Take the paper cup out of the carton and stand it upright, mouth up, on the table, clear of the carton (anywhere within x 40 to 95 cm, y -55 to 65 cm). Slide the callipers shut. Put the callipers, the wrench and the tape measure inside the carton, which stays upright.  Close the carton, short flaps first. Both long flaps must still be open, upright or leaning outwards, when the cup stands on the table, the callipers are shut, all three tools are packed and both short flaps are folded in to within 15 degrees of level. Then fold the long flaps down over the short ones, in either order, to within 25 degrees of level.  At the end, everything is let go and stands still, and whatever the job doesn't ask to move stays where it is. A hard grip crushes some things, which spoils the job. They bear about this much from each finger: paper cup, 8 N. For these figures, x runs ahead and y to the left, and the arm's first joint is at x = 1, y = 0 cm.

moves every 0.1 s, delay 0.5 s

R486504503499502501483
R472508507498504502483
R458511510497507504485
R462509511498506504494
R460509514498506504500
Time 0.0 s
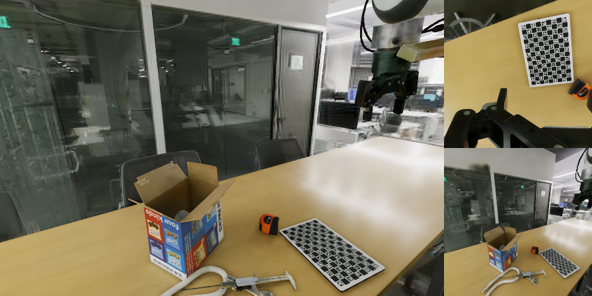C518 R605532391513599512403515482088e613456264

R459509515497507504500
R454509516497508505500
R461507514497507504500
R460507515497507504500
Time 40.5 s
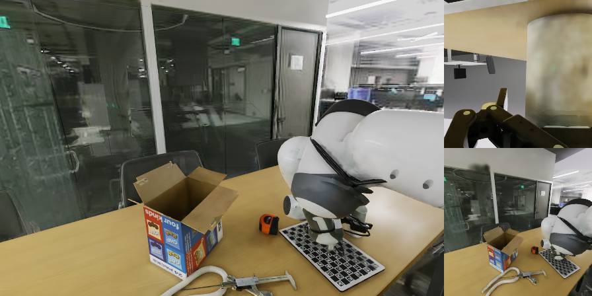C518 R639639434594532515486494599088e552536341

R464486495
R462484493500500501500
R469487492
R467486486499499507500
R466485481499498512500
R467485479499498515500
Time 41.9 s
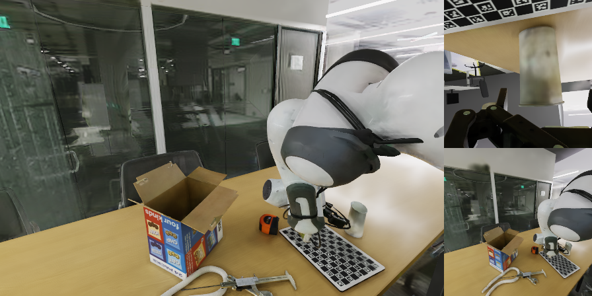C518 R609628427584550522481489598088e545513329

R461488480499495518476
R459492480499495518485
R457496481499495518495
R457499481499495518500
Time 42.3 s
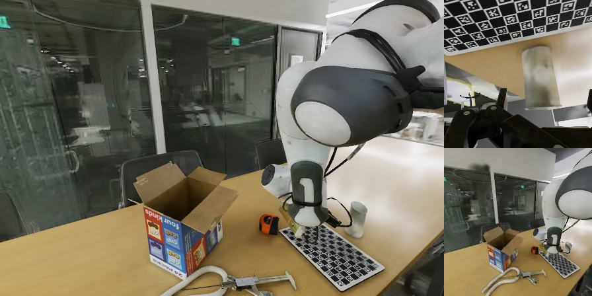C518 R597625421571565526479485597086e548498323

R468499486499496514500
R469499487499497513500
R467500488500497514500
R461501487500497516500
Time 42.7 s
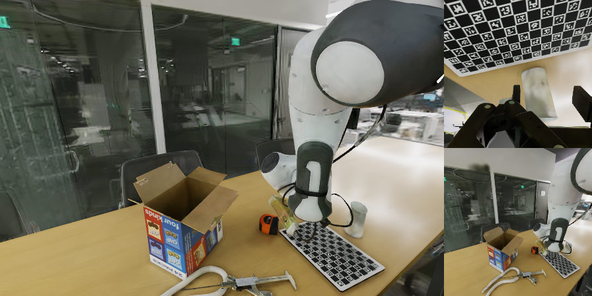C518 R584623415557577529477482596062e553488319

R470501490500498513500
R470501490500499513500
R468502490500499515500
R463503489500499516500
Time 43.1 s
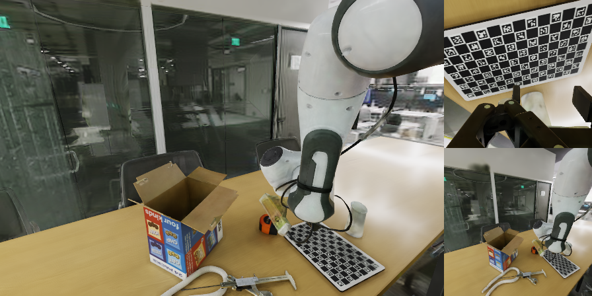C518 R572624410545584531474479594062e556482316

R473503492500500513500
R473502493500500513500
R470503493500500515500
R465503491500500516500
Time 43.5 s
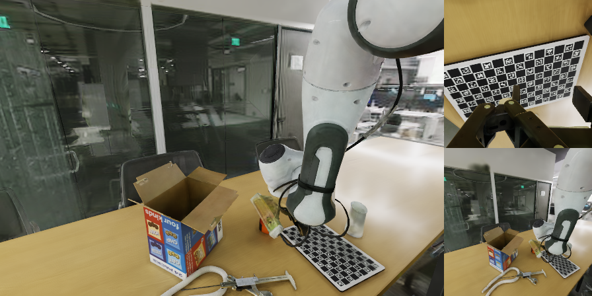C518 R560625405532589532472476593062e559479315

R475503494499500513500
R475503494499500513500
R472503494500500514500
R468504493500499515500
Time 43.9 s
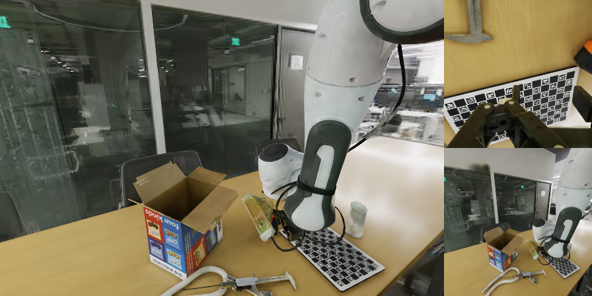C518 R548626401518593533472473592062e561478314

R477505496500499512500
R477506494500500511500
R476507492500500511500
R472509489500500512500
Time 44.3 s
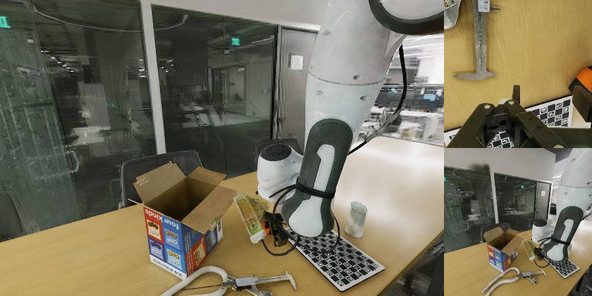C518 R536626396504595532474470592062e563477316

R474513483500500510500
R480516481500502507500
R486519482500503505500
R493518489501504503500
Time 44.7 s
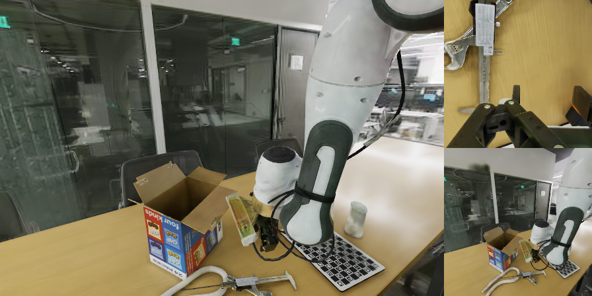C518 R524626392490594532474467591062e564477317

R497518492501504501500
R500517496502505500500
R502516498502505499500
R504515500502505499500
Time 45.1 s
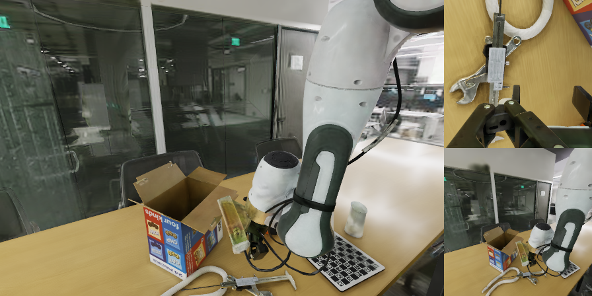C518 R514627383480593530474465590062e562478317

R505514502502505499500
R506513505502505499500
R507512506503505499500
R507512507503505500500
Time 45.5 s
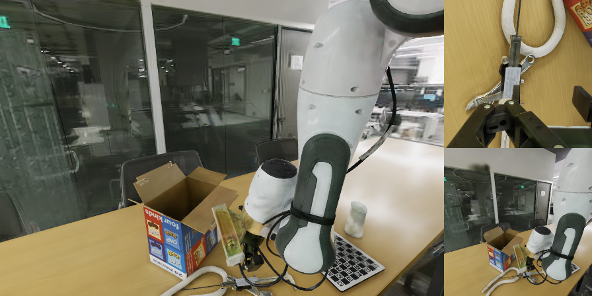C518 R510629377478593529474466590062e559479315

R507512506503505500500
R508512508503505499500
R510511511503505499500
R510510514503504499500e490510501
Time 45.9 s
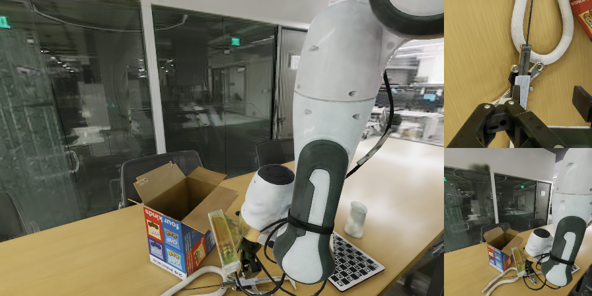C518 R508630374478593529474466591062e557480313

R510509515502504499500
R510509514502503499500
R510509513502503499500
R510509512502502499500
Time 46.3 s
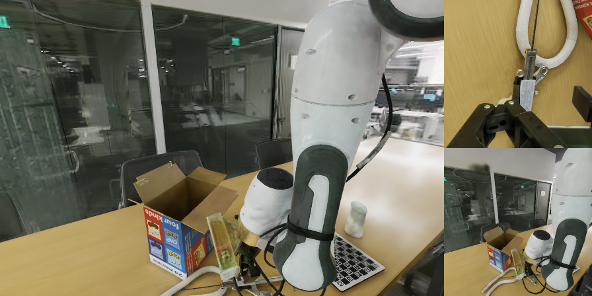C518 R507631372478593529475466591062e555480311

R507507510
R503504508
R500501505
R497499504
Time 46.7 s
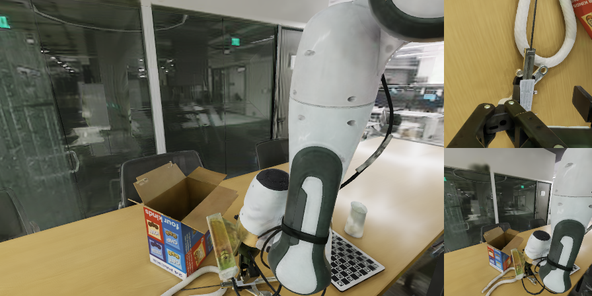C518 R508632373479593530477465591062e555481311

R497498502
R498498501
hold
hold
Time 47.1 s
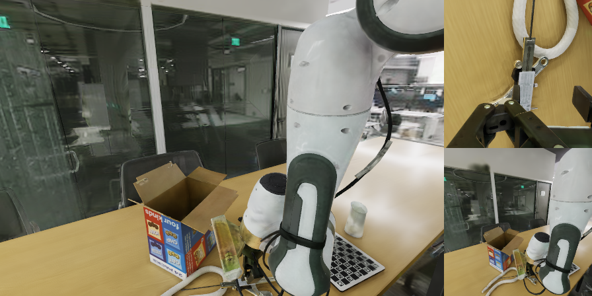C518 R511634375480593531478464591062e553483312

hold
hold
R503515497500501500500
R504527495501502500500
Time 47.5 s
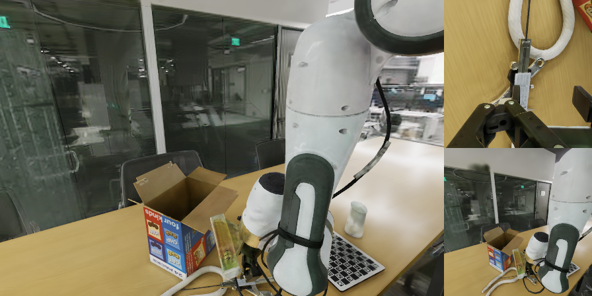C518 R510633376480593532478464590062e553483312

R504528495
R500532495
R495530495
R492527496
R491520497
R491517498
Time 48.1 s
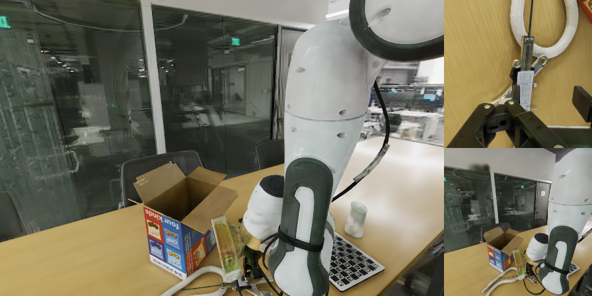C518 R512637375481593532478464591062e551486313

R491515499501502502500
R491513499500502502500
R492512498500502502500
R492512499500502502500
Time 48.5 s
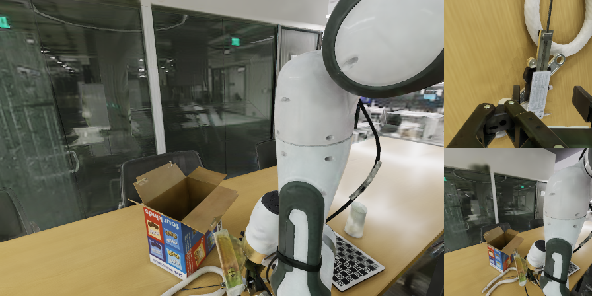C518 R512645374481593533477463590062e547492314

R493511499500502502500
R493512500500503502500
R493510499500503502500
R493507498500502502500
